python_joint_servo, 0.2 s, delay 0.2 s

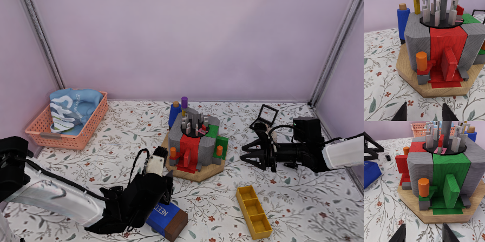R joints 15 100 42 23 -57 -29, 337 -175 112, 26 92 -31, 96 -28 -1, 40. L joints -67 101 39 32 -48 -20, 265 73 105, 90 -29 -32, -31 -95 -4, 41. Camera -171 12 679, 76 2 -65, 2 -100 0
right.servo_j([0.256, 1.752, 0.728, 0.401, -0.993, -0.498])
right.gripper.move(0.040)
left.servo_j([-1.172, 1.758, 0.679, 0.555, -0.830, -0.348])
left.gripper.move(0.041)

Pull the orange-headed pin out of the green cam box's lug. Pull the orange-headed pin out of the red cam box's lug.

right.servo_j([0.258, 1.745, 0.739, 0.378, -1.005, -0.506])
left.servo_j([-1.163, 1.755, 0.712, 0.540, -0.860, -0.363])
left.gripper.move(0.040)
